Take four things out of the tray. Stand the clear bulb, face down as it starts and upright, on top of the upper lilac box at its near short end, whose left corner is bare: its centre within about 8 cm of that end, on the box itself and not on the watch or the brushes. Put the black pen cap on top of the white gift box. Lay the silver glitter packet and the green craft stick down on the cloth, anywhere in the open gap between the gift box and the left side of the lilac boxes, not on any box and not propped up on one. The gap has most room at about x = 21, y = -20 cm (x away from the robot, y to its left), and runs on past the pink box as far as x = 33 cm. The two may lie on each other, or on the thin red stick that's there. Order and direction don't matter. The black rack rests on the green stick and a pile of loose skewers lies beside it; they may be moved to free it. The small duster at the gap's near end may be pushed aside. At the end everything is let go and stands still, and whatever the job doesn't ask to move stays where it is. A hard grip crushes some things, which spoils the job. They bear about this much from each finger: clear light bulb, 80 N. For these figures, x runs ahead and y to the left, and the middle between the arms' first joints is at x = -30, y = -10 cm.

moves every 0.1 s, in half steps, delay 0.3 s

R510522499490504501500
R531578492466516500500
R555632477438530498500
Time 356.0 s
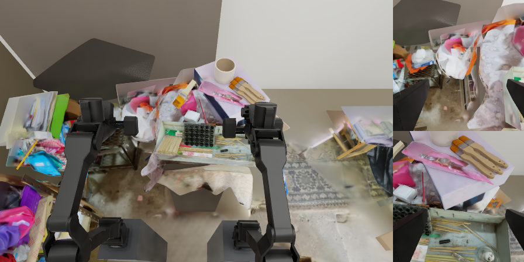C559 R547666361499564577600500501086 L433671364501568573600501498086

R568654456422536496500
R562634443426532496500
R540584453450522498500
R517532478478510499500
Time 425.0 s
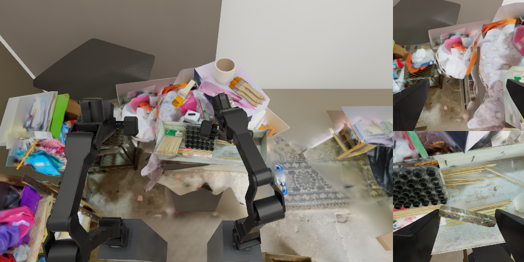C559 R528691361509594533596501471057 L433671364501568573600501498086

R487488510504504499500
hold
hold
hold
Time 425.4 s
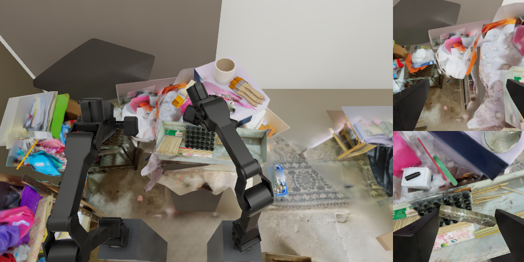C559 R519683368514590542593503463057 L433671364501568573600501498086

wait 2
R496502514502504502500
R492518549505516505500
R482538590509530507500
R477558616513540512500
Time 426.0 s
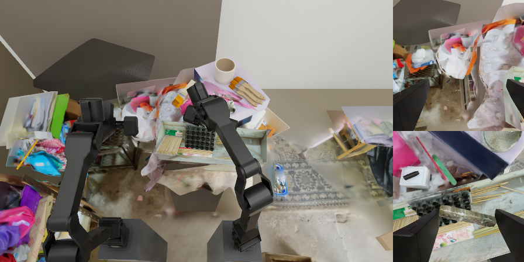C559 R518683368514589542593503463057 L433671364501568573600501498086

R477568618514540514500
R485564599513536512500
R490546563507524507500
R498518528504510502500
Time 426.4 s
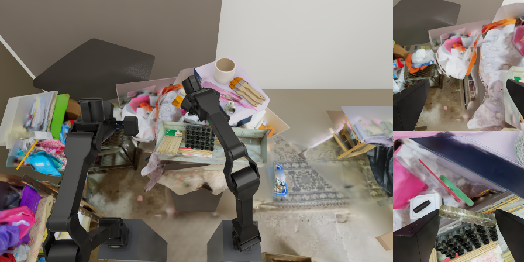C559 R514694389519587545580512442057 L433671364501568573600501498086

R499502506
hold
hold
hold
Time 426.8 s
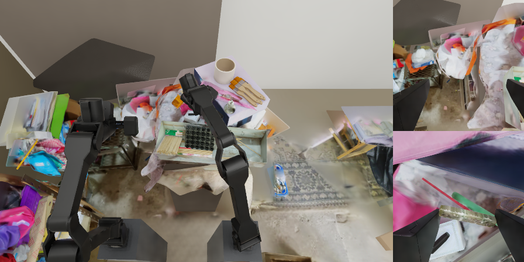C559 R513700397522586546574517434057 L433671364501568573600501498086

R505516505
R511546511502500496500
R513556510
R507532505
R502508500
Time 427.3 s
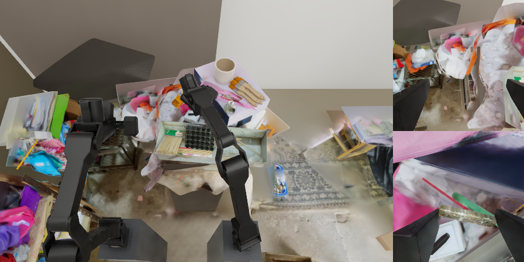C559 R514704398522586547574517435057 L433671364501568573600501498086

hold
hold
hold
hold
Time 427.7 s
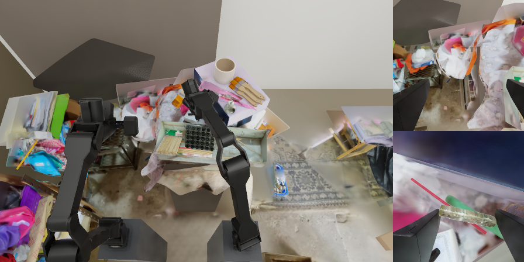C559 R515708398523585547574516434057 L433671364501568573600501498086

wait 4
R498500500500502500514
R500498502500502500510
R500500502500500500505
hold
hold
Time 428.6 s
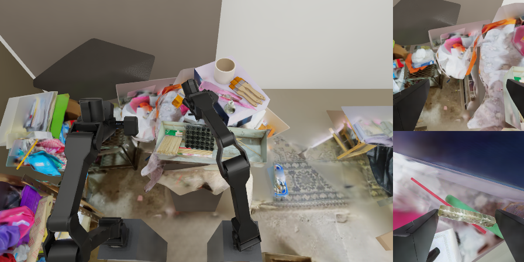C559 R515708398523585547574516434071 L433671364501568573600501498086

hold
hold
hold
R490464487496498501500
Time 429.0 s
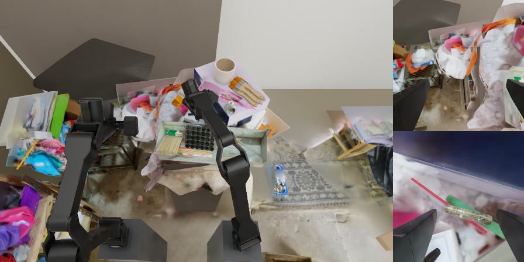C559 R515708398523585547574516434065 L433671364501568573600501498086

R479430473493494505500
R485420458496482499500
R494434451497474492500
R501446446496468487500
R503446444497468490500
R501444442497468490500
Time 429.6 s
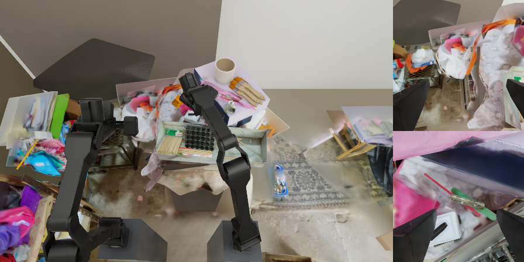C559 R513694392519586546580513442065 L433671364501568573600501498086

R501446442498466488500
R501446442496466487500
R501446442497468490500
R502468466499482494500
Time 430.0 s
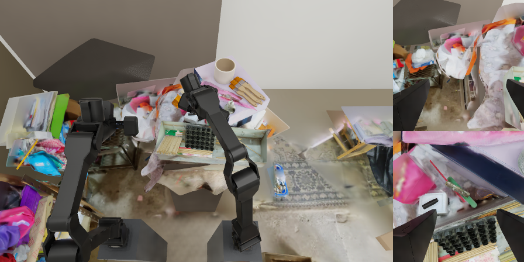C559 R513684382515586548591507459065 L433671364501568573600501498086

R500490488500494498500
hold
hold
hold
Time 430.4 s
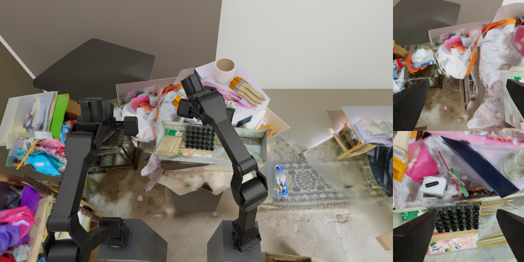C559 R513675373511586550597501475065 L433671364501568573600501498086

hold
hold
hold
hold
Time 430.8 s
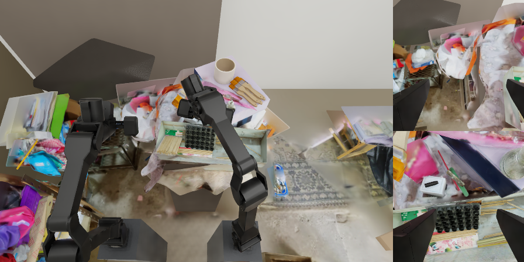C559 R513675373512586549597501475065 L433671364501568573600501498086

hold
hold
hold
hold
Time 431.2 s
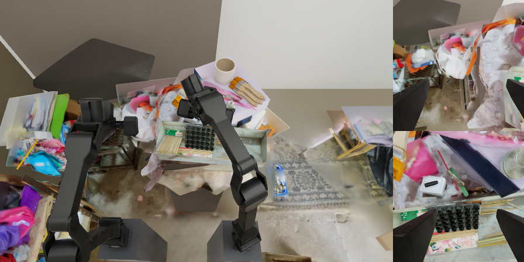C559 R513675373512586549597501475065 L433671364501568573600501498086

hold
hold
hold
hold
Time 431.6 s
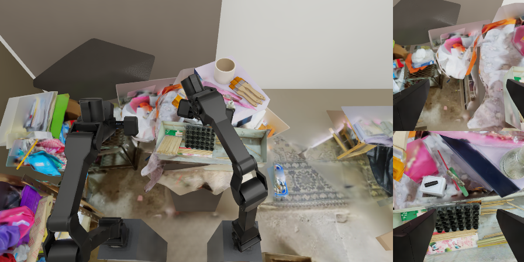C559 R513675373512586549597501475065 L433671364501568573600501498086

done
